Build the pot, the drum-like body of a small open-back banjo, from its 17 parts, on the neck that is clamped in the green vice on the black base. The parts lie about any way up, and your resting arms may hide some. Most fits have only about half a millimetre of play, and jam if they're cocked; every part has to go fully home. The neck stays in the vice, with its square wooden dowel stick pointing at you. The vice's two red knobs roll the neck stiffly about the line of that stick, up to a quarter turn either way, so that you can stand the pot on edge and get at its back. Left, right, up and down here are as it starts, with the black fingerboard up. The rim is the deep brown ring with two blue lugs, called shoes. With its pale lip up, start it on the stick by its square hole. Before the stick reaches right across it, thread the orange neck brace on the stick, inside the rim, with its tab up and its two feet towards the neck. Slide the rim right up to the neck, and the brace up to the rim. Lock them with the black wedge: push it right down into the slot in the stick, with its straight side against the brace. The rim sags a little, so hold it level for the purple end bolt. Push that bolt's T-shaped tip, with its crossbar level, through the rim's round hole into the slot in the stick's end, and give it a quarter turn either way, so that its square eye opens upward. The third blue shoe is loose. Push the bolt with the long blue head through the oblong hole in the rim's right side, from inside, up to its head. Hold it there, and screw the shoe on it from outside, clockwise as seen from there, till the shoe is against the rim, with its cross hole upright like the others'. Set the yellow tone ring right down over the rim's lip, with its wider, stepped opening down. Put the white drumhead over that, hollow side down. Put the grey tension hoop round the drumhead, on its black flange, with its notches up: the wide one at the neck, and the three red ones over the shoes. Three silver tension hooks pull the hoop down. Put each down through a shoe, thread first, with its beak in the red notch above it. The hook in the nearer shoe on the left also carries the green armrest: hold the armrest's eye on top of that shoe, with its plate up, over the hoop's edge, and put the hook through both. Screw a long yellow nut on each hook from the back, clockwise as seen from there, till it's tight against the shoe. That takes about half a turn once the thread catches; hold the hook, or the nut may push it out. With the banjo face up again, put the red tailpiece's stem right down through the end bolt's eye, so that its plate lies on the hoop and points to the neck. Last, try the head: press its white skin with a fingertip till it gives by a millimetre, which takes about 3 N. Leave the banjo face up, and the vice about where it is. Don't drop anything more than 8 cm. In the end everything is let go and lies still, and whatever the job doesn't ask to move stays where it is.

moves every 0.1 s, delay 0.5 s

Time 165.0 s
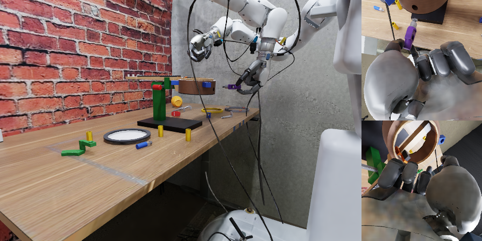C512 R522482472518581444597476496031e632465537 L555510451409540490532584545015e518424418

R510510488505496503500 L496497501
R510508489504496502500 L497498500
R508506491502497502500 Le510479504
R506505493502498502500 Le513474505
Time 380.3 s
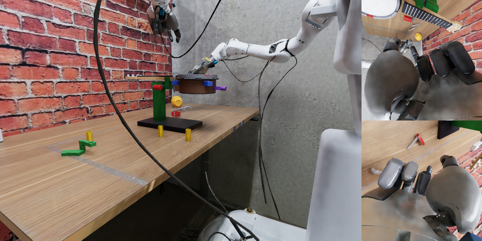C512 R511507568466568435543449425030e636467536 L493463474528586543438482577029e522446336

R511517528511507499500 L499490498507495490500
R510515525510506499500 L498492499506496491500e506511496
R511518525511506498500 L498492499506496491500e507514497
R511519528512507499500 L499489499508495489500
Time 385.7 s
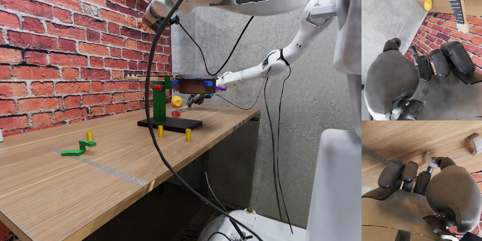C512 R512552606457590495513500401010e622482524 L492447473548539579415499552029e533463330

hold
hold
hold
hold
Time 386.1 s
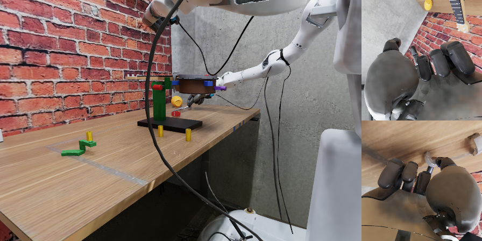C512 R513552606457590495513500401010e623482524 L492447473548539579415499552029e533463330

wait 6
R500485500
R500470500
R497457496497498501493
R494453491494497502493
R492458482490495503493
R490463474486493504493
R491468470485491504493
R492469470486491504493
R491470469486491504493
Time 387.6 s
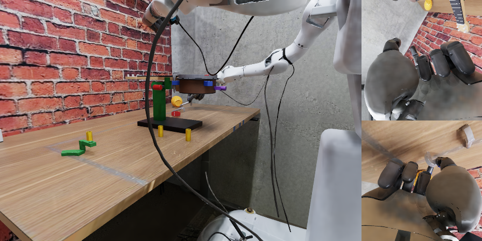C512 R513542604457590491514496401010e628480527 L492447473548539579415499552029e533463330

R491470468485491505493
R492470467485491505493
R493470466486491504493
R492470464486491505493e497500500
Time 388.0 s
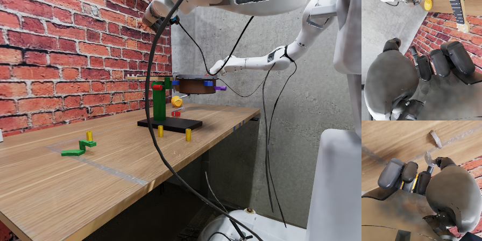C512 R510530593456584468524477406010e632476530 L492447473548539579415499552029e533463330

R493470464486491505493e495501499
R493471462485491505493
R494472461485491505493
R493470460485490505493
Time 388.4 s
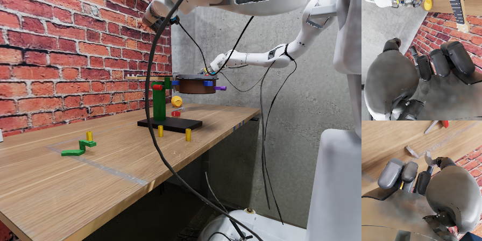C512 R507519576459570442539456419010e633474532 L492447473548539579415499552029e533463330

R494470460486490505493
R494470460486490505493
R495471460486490505493
R494470459485490506493
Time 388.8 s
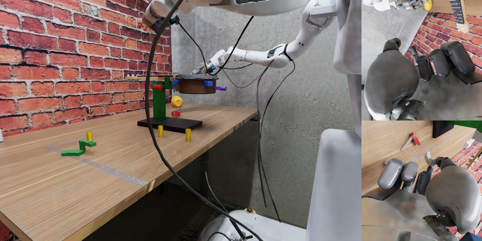C512 R506510562463556426550444433010e632474532 L492447473548539579415499552030e533463330

R495471459485491506493
R496471459486490505493
R497471458486490505493
R496471458486490505493
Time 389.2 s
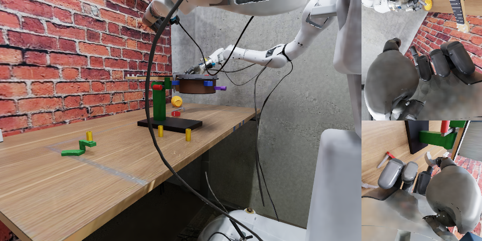C512 R504499545472536411561436454010e629474531 L492447473548539579415499552030e533463330

R496471457485489505493
R497471457485489505493
R497471457486490505493
R497472456486489504493
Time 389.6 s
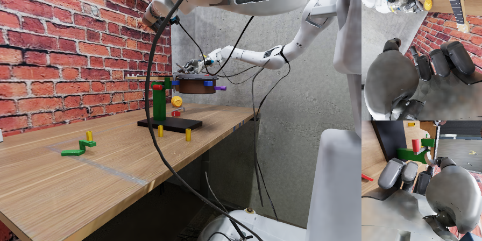C512 R503487526485512402572433480010e625476529 L492447473548539579415499552030e533463330

R498470455485489504493
R498470455485489504493
R499471455485489504493
R499482472492493502493
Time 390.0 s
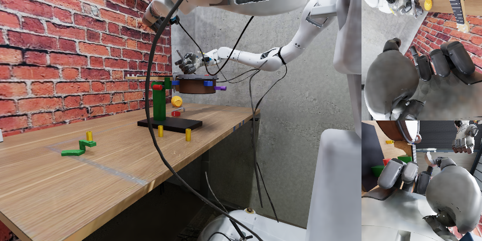C512 R502477511497493400576435502010e620478526 L492447473548539579415499552030e533463330

R499493489498497501493
R499497500
R499498501
hold
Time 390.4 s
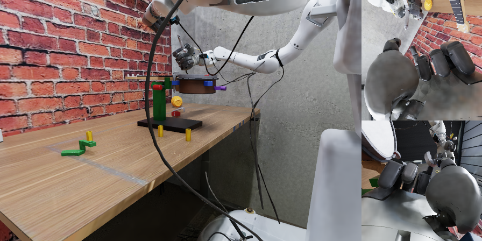C512 R502466494513473405577442527010e614481521 L492447473548539579415499552030e533463330

hold
hold
hold
hold
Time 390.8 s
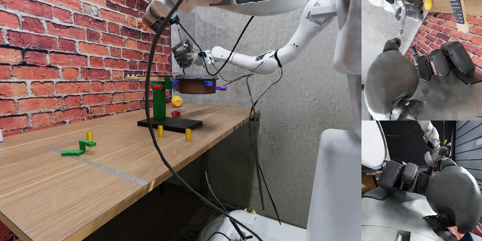C512 R502463489517468407576445533010e612482519 L492447473548539579415499552030e533463330

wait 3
L507505506501500501500
L513510512502499501500
L513510509
L511510509501501500500
L509510510
L512510511501500500500
